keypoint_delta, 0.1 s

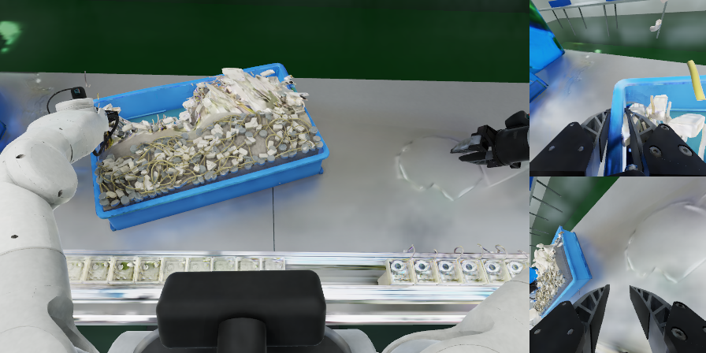R 490 666 504, -48 79 39, 79 58 -20, 29. L -463 771 686, -32 67 67, 93 8 36, 17. Camera 850, 3 84 55, 100 -3 0

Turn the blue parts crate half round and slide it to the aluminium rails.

R500500500496497501503503499 L546497509512500501519503508
